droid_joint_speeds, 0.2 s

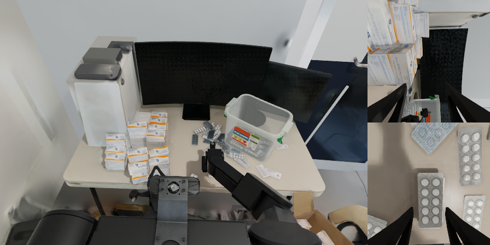R joints -41 17 58 -69 -45 -42 69, 522 -144 27, 26 -5 -97, -2 -100 4, 45. L joints -6 -3 -29 106 90 12 40, 403 99 160, 98 19 -4, 4 -2 100, 56. Camera -124 -22 945, 73 2 -69, 4 -100 1

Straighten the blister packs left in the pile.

[-0.03, 0.07, 0.01, -0.16, 0.06, -0.12, 0.16, 0.54, 0.00, 0.00, 0.00, 0.00, 0.00, 0.00, 0.00, 0.43]
